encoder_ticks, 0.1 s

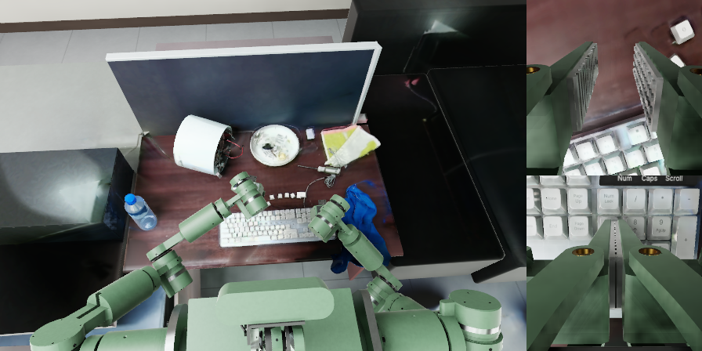R joints 127 -103 49 91 6 -116 -136, 434 -213 41, 26 0 -97, 1 -100 0, 0. L joints -130 -117 146 -63 -6 90 -43, 543 19 62, 33 -11 -94, -31 -95 0, 25. Camera -30 21 1201, 50 -3 -87, -7 -100 0
3494,876,2608,3089,2114,724,505,0,571,722,3708,1334,1976,3076,1554,25

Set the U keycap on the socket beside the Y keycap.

3494,876,2608,3089,2114,724,505,0,583,742,3708,1306,1976,3082,1559,24
